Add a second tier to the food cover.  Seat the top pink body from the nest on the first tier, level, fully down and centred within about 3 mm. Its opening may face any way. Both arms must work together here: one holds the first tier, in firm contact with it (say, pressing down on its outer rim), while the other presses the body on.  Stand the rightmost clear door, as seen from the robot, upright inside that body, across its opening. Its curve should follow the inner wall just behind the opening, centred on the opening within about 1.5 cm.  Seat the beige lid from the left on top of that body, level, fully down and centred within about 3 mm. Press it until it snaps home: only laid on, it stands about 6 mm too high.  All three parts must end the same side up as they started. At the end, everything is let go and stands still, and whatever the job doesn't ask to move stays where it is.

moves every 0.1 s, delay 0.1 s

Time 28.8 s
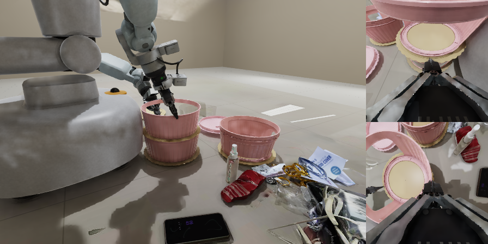C521 R495558413534592521524513404002e484429331 L475579468544556430415502448000e359500516

R496504498 L495508501
R496504498 L495508501
R496503499 L495508501
R496503499 L495508501
R496504498 L495508501
R496504498 L495508501
R496503499 L495508501
R496503499 L495508501
R496504498 L495508501
R496504498 L495508501
R496503499 L495508501
R496503498 L495508501
R496503498 L495508501
R496503499 L495508501
R496503498 L495508501
R496504498 L495508501
R497502499 L495508501
R497501500 L495508501
R497502500500500501514 L495508501
R497502499500500501510 L495508501
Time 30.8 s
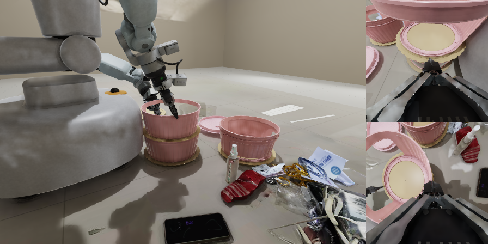C521 R495558413534592522524514404003e484429331 L475579468544556430415502448000e359500516

R498501499499500501508 L495508501
R500501497 L495508501
L495508501
L495508501
L495508501
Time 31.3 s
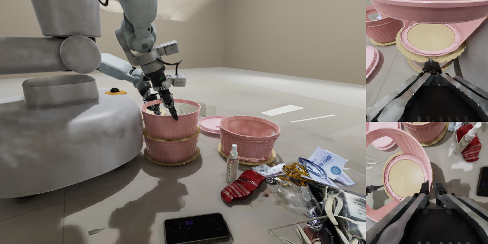C521 R494559413533592521524514404011e484429331 L475579468544556430415502448000e359500516

R501499499500500500512 L495508501
R502498500500500500512 L495508501
R502482498500499500509 L491497506
R502466496 L488486511
R501469498502495498500 L487478519
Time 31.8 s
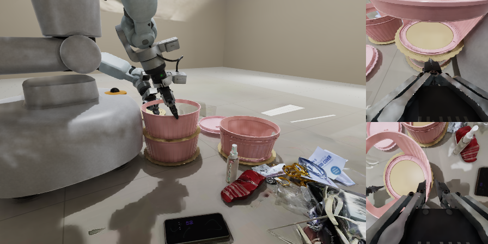C521 R495554412532592521525513404022e484425331 L472579469543558430415500448000e358499517

R499480502503490496500 L490474522
R498488497502489497500 L487477525
R497493496501494499500 L492485515
R499494496501493497500 L499488518500495502514
R498493500502488496500 L501487526499491504506
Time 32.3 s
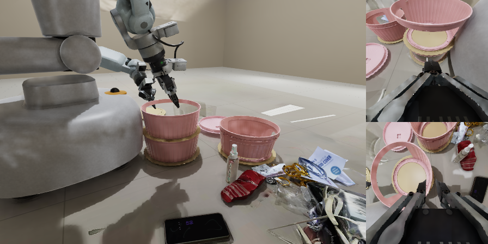C521 R495545413533589530539516409023e482412329 L467569479543558431416500446001e350494523

R499495496501490497500 L502487530500490503500
R499495496502488496500 L510493527500487504500
R500494496503484495500 L516498526500484506500
R500495494503484495500 L521500527500482506505
R501495494503484494500 L521501526499482506506
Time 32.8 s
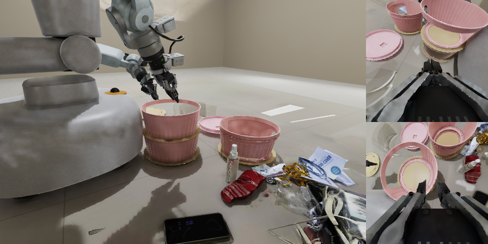C521 R494541414531584544562517423023e480404329 L472565494553562443431493428002e346493523

R501496494503484494500 L520502524499482506506
R501496494502484494500 L521502526500481506505
R501496494502484494500 L521501525499482506505
R501495495503484494500 L521501525499482506500
R502496495503484494500 L521501527500482506500
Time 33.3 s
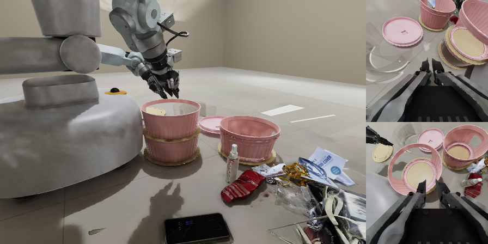C521 R493538414524578558584514447023e479398330 L482567508562569462460485409009e349497516

R502496495503484494500 L522500525500482506500
R502495496503483494500e503494504 L522500526499482506505
R502495496503483494500e504495504 L522501526499482503505
R503498495501491497500 L513501517500489503500
R503498495501491496500 L510503514499489506500e504465596
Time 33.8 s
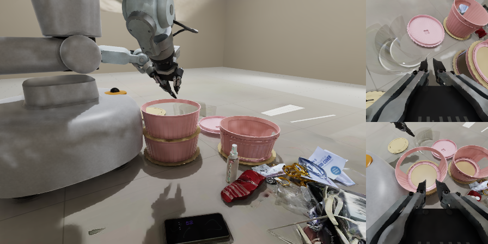C521 R493535414512572568596508475023e480396331 L492567521565574481492482402014e358501510

R500495498503485495500 L515504523500484509500e514460606
R502495497504484494500 L514510533501479513506e528465586
R504495497504484493500 L509518538500476515506e535476556
R503497498502490496500 L511516540500477514506e539487530
R505499498 L517508535501480510500
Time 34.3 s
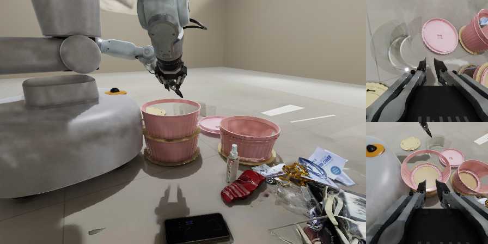C521 R492532414500567574600500500023e480396331 L500568532559581497522480404019e366492534

L520505528501482508505
L519505524499483507500e538502494
L512502517500490504500
L509505515500491504500
L509508515500489505500e525495502
